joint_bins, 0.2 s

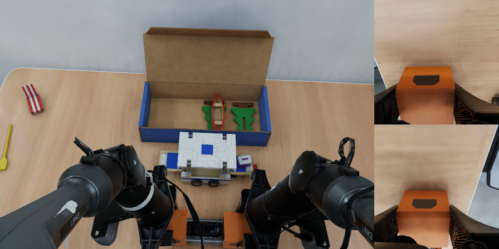R joints 4 80 -27 27 45 75, 170 -66 31, -2 31 -95, -100 -4 0, 53. L joints -9 79 -27 -26 45 -79, 167 68 30, -1 -31 -95, 100 1 -1, 53. Camera -30 23 655, 56 4 -83, 7 -100 0

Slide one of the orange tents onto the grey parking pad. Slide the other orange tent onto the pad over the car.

141 129 127 129 124 140 31 115 130 127 127 124 116 29
